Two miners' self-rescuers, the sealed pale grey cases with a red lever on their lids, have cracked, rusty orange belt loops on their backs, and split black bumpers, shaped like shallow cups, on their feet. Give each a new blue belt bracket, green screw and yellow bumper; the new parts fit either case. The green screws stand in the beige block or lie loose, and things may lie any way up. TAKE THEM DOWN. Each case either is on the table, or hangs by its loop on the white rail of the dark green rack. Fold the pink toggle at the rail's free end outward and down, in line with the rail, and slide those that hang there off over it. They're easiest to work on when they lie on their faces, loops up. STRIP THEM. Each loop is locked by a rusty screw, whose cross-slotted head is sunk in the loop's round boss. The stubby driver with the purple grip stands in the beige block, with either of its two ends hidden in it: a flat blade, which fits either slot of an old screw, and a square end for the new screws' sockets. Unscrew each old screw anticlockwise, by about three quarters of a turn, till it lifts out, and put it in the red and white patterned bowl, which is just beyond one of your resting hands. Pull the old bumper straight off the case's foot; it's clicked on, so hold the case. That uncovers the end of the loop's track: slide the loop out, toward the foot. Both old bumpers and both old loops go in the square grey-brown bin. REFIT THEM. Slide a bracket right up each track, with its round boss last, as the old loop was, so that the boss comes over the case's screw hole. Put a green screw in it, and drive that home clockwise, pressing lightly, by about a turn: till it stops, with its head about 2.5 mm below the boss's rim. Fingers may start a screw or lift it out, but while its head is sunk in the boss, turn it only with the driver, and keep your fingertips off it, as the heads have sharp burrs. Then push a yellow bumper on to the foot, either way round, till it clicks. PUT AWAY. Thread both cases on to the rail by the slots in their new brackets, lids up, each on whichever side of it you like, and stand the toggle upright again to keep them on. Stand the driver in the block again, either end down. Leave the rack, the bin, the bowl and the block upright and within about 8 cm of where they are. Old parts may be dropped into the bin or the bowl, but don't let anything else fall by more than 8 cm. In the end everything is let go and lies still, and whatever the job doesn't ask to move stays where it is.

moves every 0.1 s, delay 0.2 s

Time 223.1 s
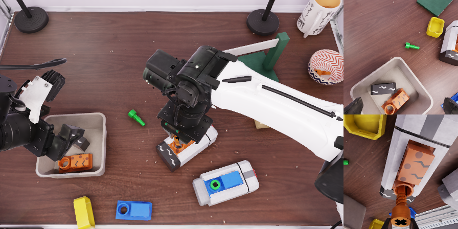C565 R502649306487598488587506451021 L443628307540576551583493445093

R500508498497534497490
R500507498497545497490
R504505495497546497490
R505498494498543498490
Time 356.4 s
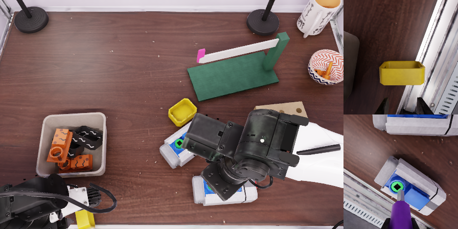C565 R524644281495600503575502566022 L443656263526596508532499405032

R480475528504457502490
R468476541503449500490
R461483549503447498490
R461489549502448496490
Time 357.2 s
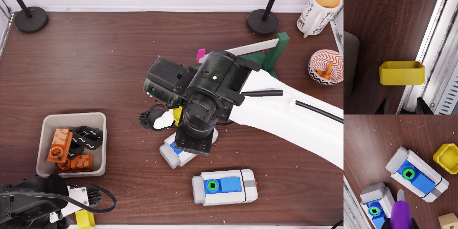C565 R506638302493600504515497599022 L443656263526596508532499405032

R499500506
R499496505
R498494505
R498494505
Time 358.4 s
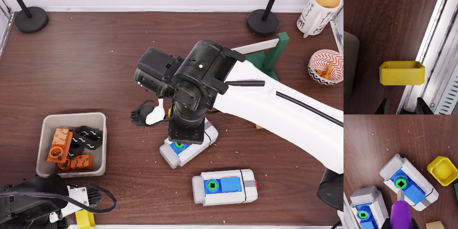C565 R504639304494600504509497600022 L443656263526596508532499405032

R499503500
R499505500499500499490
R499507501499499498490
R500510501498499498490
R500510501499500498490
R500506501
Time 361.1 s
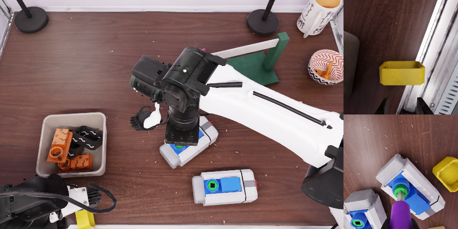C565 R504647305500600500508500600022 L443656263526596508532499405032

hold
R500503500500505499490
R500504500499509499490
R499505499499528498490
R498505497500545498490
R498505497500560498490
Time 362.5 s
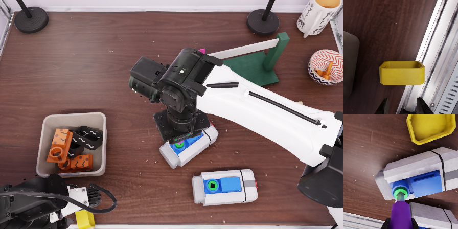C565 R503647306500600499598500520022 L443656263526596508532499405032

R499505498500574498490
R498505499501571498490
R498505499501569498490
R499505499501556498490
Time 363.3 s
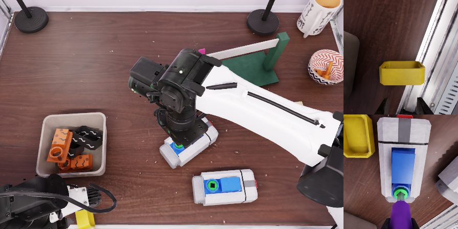C565 R503648307500600499561499421022 L443656263526596508532499405032

R500498498501486499490
R501492498502490501490
R501486497503495502490
R501483497503498503490
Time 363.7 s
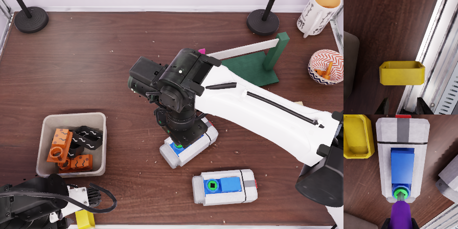C565 R503648307501600499566499425022 L443656263526596508532499405032

R502480497503499503490
R502480497503499503490
R502480497503499503490
R502480497503499503490
R502481497503499503490
R502482497503499503490
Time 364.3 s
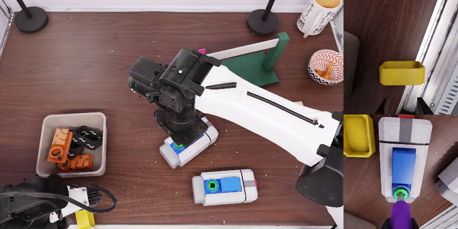C565 R503648307500600499567499426022 L443656263526596508532499405032

R501489497502499502490
R501498497
R501507498
R502510498499500497490
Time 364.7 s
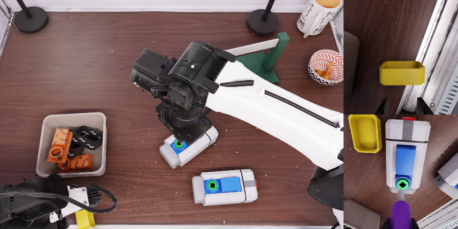C565 R503640306495600503567506426022 L443656263526596508532499405032

R501509500
R500507500
R499505501
R499505501
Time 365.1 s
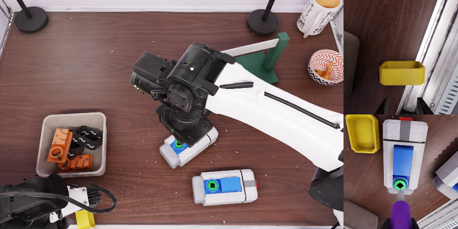C565 R503642306497600502568504427022 L443656263526596508532499405032

R499504501
R499504501
R499504501
R499504501
R499503501
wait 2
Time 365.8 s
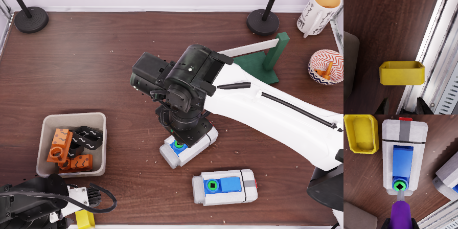C565 R503643306498600502568503427022 L443656263526596508532499405032

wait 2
R499499500501484500490
R500499500501469500490
R500499500501458499490
R500499500502453499490
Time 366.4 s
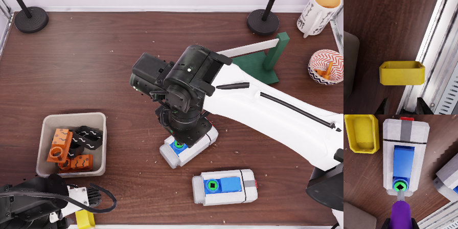C565 R503643306498600502574503433022 L443656263526596508532499405032

R500499500502451499490
R501499500502450499490
R502499500502438499490
R503499501502427498490
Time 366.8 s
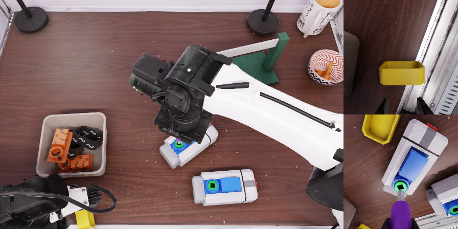C565 R503643306498600502595503469022 L443656263526596508532499405032

R504499501502418498490
R504498502502413498490
R504498502502411498490
R504498501503410498490
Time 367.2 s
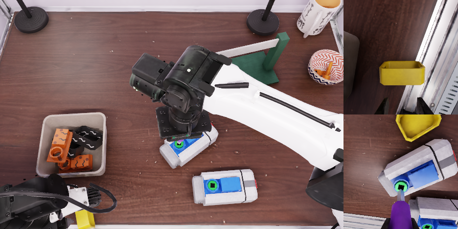C565 R503643305498600502593502537022 L443656263526596508532499405032

R503498501503409498490
R503498502503409498490
R502497502502409498490
R502497501502410498490
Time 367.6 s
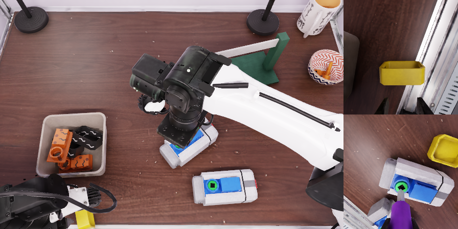C565 R503643305498600502535499594022 L443656263526596508532499405032

R501496502502416499490
R499496503502421500490
R499496502501444501490
R499496502501464501490
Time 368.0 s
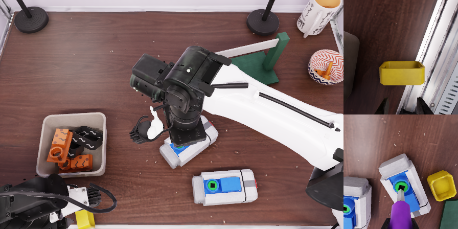C565 R504644305498600502458497591022 L443656263526596508532499405032

R500496502500481502490
R500496501500490502490
R500496501499494502490
R500496501499497502490
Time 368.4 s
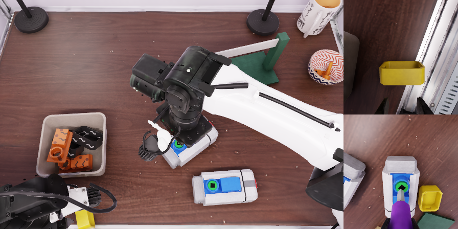C565 R504644305498600502434497575022 L443656263526596508532499405032

R501496501
R501496501
R500496500
R500497499
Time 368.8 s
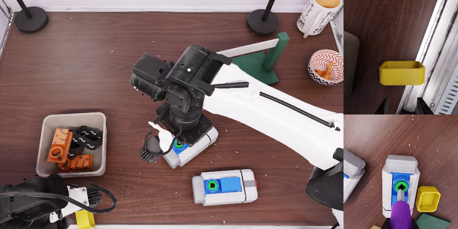C565 R505644306498600502431497573022 L443656263526596508532499405032

R499497498
R499497498
R499497498
R500497499
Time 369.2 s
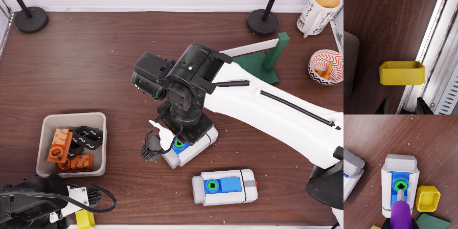C565 R505644306498600502431497573022 L443656263526596508532499405032

R500497499
R500497499
R500497500
R500498500
R499500500
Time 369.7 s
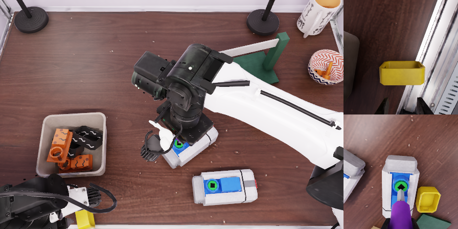C565 R505643306497600502431497573022 L443656263526596508532499405032

R499502500
R498503499500500499490
R497504498
R497505498
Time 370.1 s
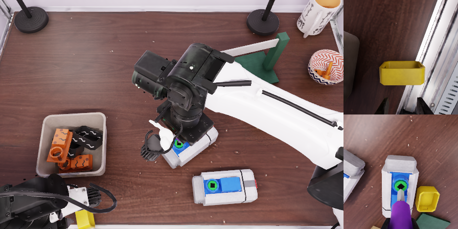C565 R504643306497600502431497573022 L443656263526596508532499405032

R497506499499499498490
R497507500
R497508500
R496509501
R495511501
R495513501499500497490
R496515500498500497490
R496516500498500496490
R496517501498500496490
R496517501498500496490
R495516501498500497490
R496514501499500497490
R495513501
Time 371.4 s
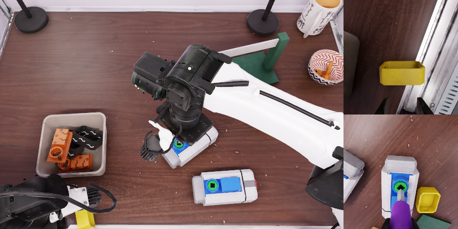C565 R504644306498600501432497573022 L443656263526596508532499405032

R495513501
R497512501
R499509500
R501507499
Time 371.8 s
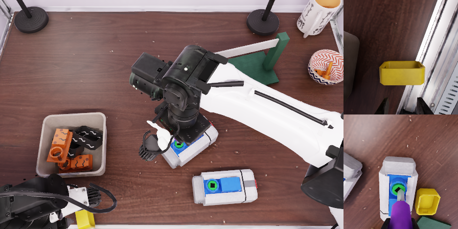C565 R503646306498600501432498573022 L443656263526596508532499405032

R500507499
R500507499
R500507499
R501507499
R501507499
R501507499
R502506499
R502506498
R502506499
R502505498
R502503498499500499490
R502499498499500500490
R503494498500500501490
R503493498
R503491498501500502490
R503491498
R503491498
R504491498
R504492498
R503492498
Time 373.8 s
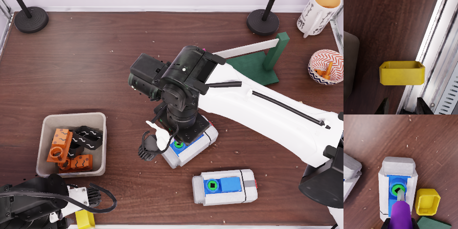C565 R503646306498600502432498573022 L443656263526596508532499405032

R502492499
R502492499
R501492499
R501492499
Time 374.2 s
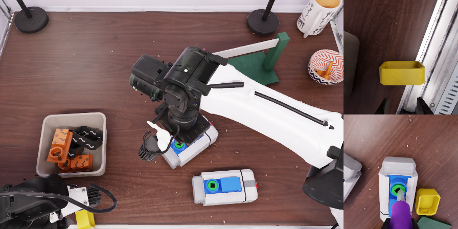C565 R503646306498600502432497573022 L443656263526596508532499405032

R501492499
R501493499
R500493500
R499494500
R499496501
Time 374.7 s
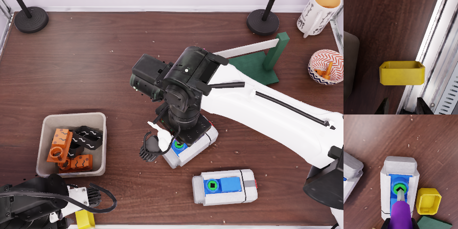C565 R504645306498600502432497573022 L443656263526596508532499405032

R498498501
R498499501
R498499501
R498499501
R498499501
R498499501
R498499501
R498499501
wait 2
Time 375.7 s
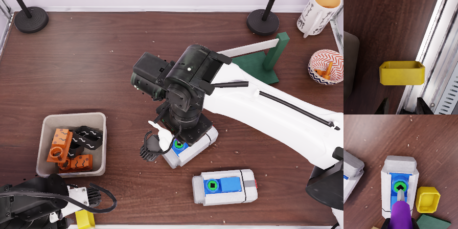C565 R504644306497600502432497573022 L443656263526596508532499405032

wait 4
R500502500
R501502499499500499490
R501503498
R502504498
R502505497499500498490
R502506497
R502507497498500497490
R502509497498500497490
R502510497498500497490
R502511498498500497490
R502512498498500496490
R502514498498500496490
R501517498497500495490
R501518498497500495490
R501519498497500495490
R502518498497500495490
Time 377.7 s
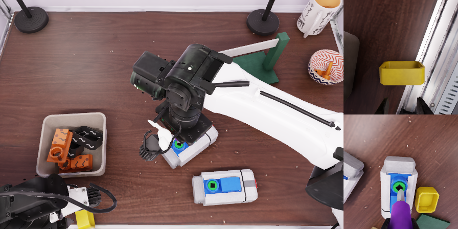C565 R504644306497600502432496573022 L443656263526596508532499405032

R502516498497500495490
R502516498497500496490
R502516498497500496490
R502515498498500496490
R502515498498500496490
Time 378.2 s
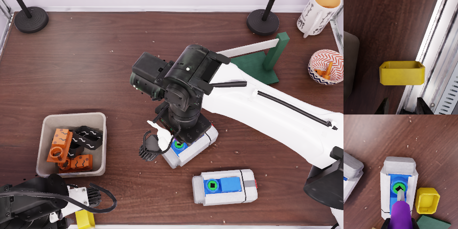C565 R504644306497600501432497573022 L443656263526596508532499405032

R502512498498500496490
R502507498
R502504499
R502500499
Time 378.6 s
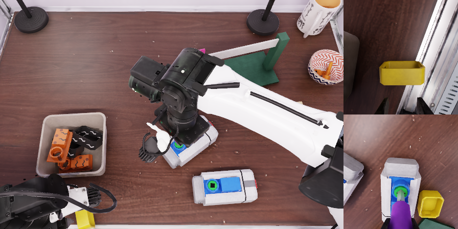C565 R504648306500600499432501573022 L443656263526596508532499405032

R502499499
R502500499
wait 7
R502500500500513500490
R502500500500526500490
R502501499500546499490
R502501499500561499490
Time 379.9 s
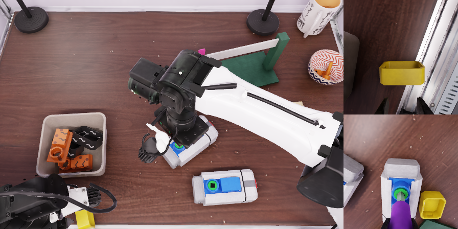C565 R504648305501600499438501578022 L443656263526596508532499405032

R502501500500571499490
R502502499500575499490
R501502499501576499490
R501502499501576499490
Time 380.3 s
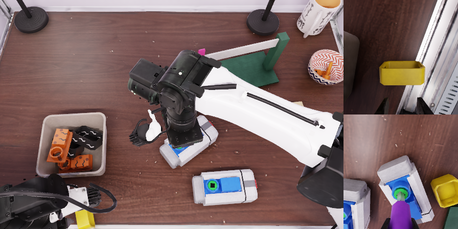C565 R503648305501600500491500600022 L443656263526596508532499405032

R501502499501576499490
R501502499500576499490
R501502499500576499490
R500502499500576499490
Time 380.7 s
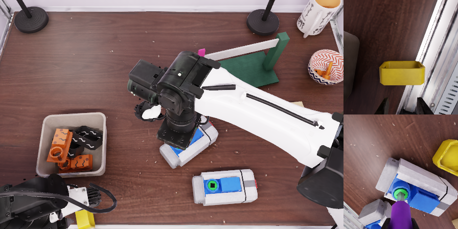C565 R503648305501600500557499582022 L443656263526596508532499405032

R500502499501576499490
R499502499501576499490
R499502499501576499490
R499502500501576500490
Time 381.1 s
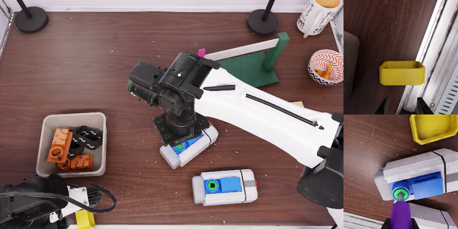C565 R503649305502600500597498525022 L443656263526596508532499405032

R498503500501576500490
R498503500501575500490
R498502501501569500490
R498502501501562500490
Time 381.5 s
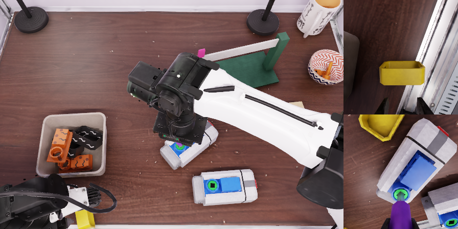C565 R503649305503600499590497457022 L443656263526596508532499405032

R498502501500540500490
R498502501500520500490
R498501501500500501490
R498500501500488501490
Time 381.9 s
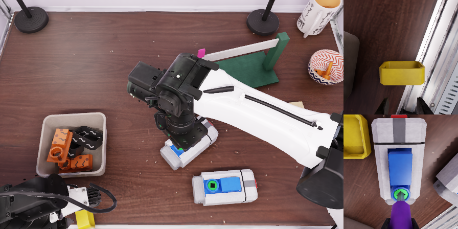C565 R503649305503600499562498421022 L443656263526596508532499405032

R499493501501488502490
R499487500502491503490
R500483500502495504490
R500480500502497505490
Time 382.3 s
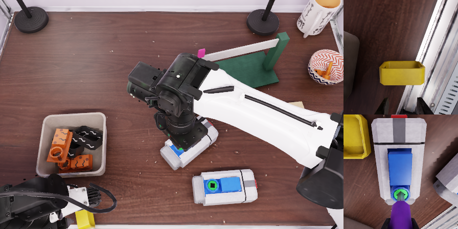C565 R503649305503600499566497425022 L443656263526596508532499405032

R500480500502497505490
R500480500502497505490
R500481500502497505490
R500481500502498505490
R500481500502498505490
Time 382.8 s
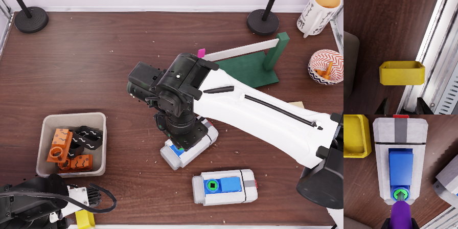C565 R503649305503600499567497426022 L443656263526596508532499405032

R500481501503498505490
R499482501503498504490
R499488501502499503490
R498497502
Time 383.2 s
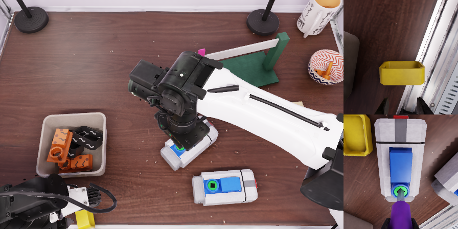C565 R504645305500600500568500427022 L443656263526596508532499405032

R497502503
R497503503
R497503503
R497502503
R497502503
R497502503
R497503503
R498503502
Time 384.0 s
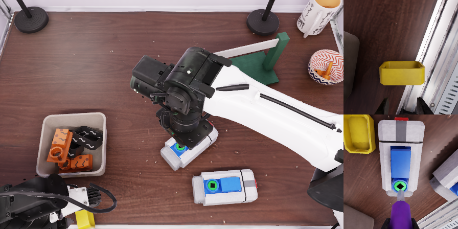C565 R504643305499600501568502427022 L443656263526596508532499405032

R498504502
R499504501
R500504501
R501503501
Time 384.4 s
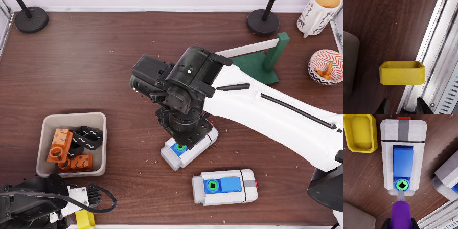C565 R503643305498600501568502427022 L443656263526596508532499405032

R501502500
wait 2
R501501500500484499490
R501501500501469499490
R501501500501458499490
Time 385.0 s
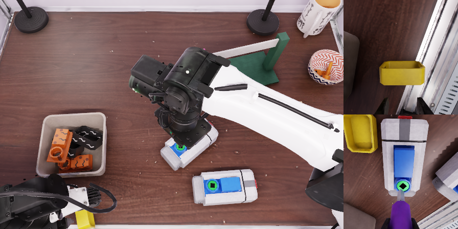C565 R503644305498600501570502428022 L443656263526596508532499405032

R501500500501453499490
R502500500501451499490
R502500500501450499490
R503500501501439499490
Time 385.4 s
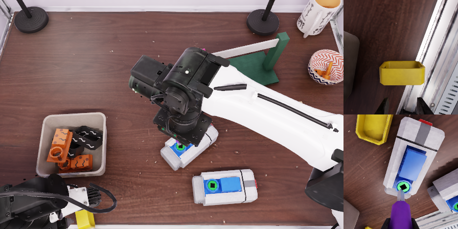C565 R503644305498600501592502460022 L443656263526596508532499405032

R504500501502428499490
R504500501502418498490
R504500500502413498490
R505500500502411498490
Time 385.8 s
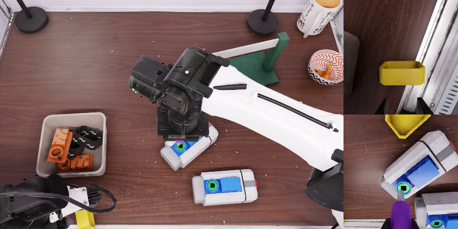C565 R503644305498600501598502519022 L443656263526596508532499405032

R505500500502410498490
R505500501502409498490
R504500501502409498490
R504499502503410498490
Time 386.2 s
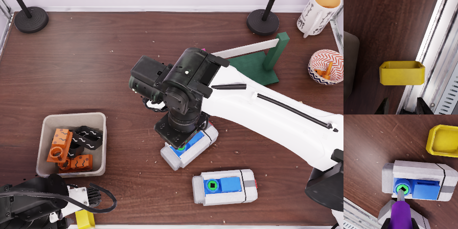C565 R503644304498600501552500585022 L443656263526596508532499405032

R503500502503410499490
R504500501504416499490
R505500500504422500490
R506499498503444500490
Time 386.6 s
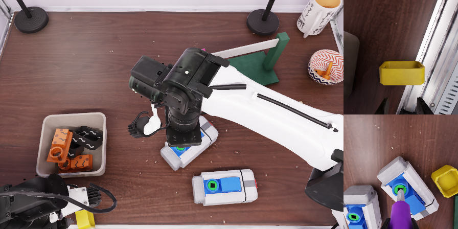C565 R503645304498600501472498596022 L443656263526596508532499405032

R504492497502464502490
R503488497501481503490
R503487497501489503490
R503486497501494503490
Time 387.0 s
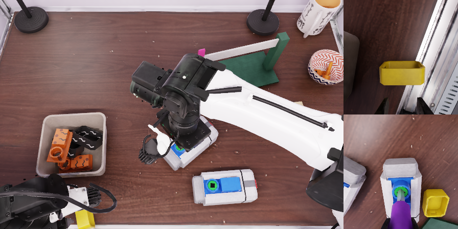C565 R505648304500600501434499575022 L443656263526596508532499405032

R503486497501496503490
R503486497501498503490
R502487497500499503490
R501491498
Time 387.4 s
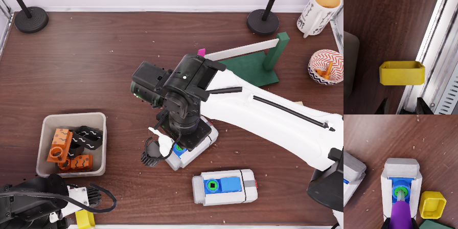C565 R505647304499600501430498572022 L443656263526596508532499405032

R501497498
R501502499
R501503499
R500503499
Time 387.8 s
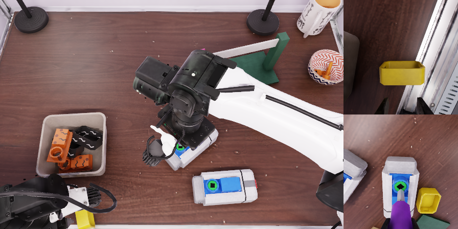C565 R505644304497600503430496571022 L443656263526596508532499405032

R500502500
R500502500
R500502500
R500502500
R500502500
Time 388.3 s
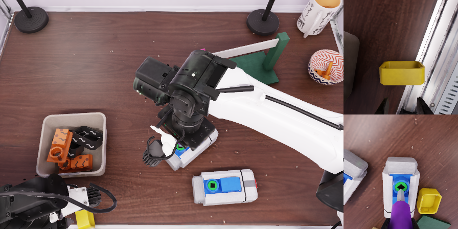C565 R505644303496600502430496571022 L443656263526596508532499405032

R500502500
R500502501
R500502501
R500503501
R501504502
R501505503
R501506504500501499490
R500508503
R499509502499501498490
R498510501
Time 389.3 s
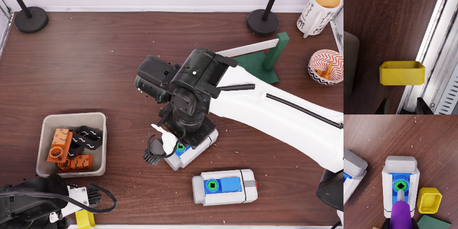C565 R506644304496600502431496572022 L443656263526596508532499405032

R499511501
R498509501
R498508502500500499490
R498509502
